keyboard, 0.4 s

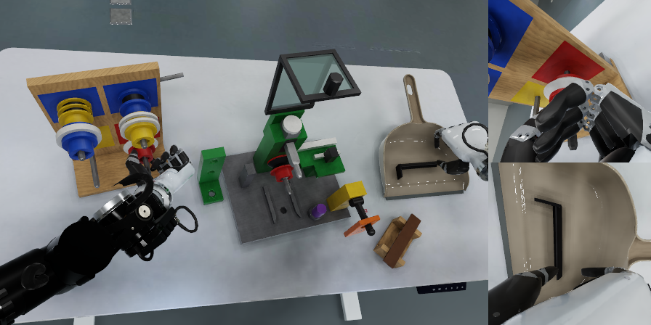R 600 695 370, -7 97 24, -16 -25 95, 29, tips -33 99 196, -38 152 215, -44 110 161, -64 116 153, -85 122 146. L -78 668 295, -61 47 64, 67 74 9, 35, tips 40 105 193, 43 174 206, 46 120 151, 68 124 144, 89 128 137. Camera 762, 16 90 40, 98 -18 0

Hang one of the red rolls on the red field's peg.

R> z4 L> a4 f1 w13 x15
